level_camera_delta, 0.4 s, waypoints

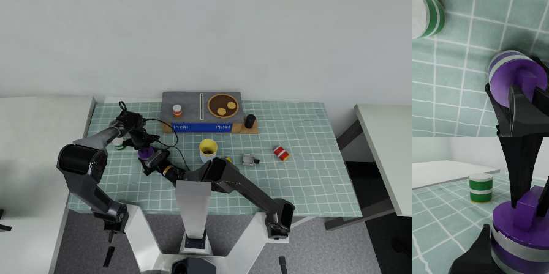R -252 890 449, -75 16 64, 64 0 76, 68. L -254 843 451, 0 100 0, 98 0 21, 13. Camera 914, 1 85 52, 100 -2 0

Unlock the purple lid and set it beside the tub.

R501502501500500500459 L499500499499541500487
